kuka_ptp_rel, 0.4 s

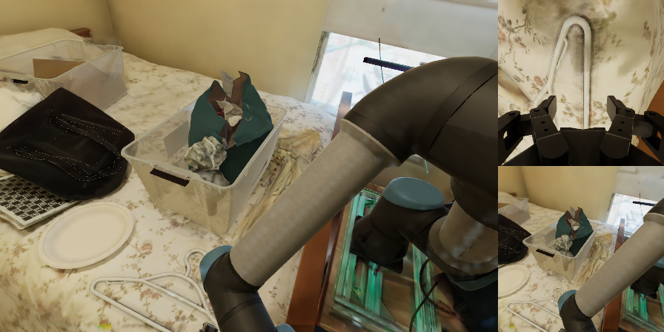R joints -127 -54 104 -134 -118 -132, 333 470 70, 32 -36 -88, -5 92 -39, 60. Camera 217 562 715, 29 -70 -65, -90 -44 8

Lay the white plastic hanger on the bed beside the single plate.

PTP_REL {A1 0.78, A2 -1.82, A3 -1.02, A4 3.21, A5 0.10, A6 0.91}
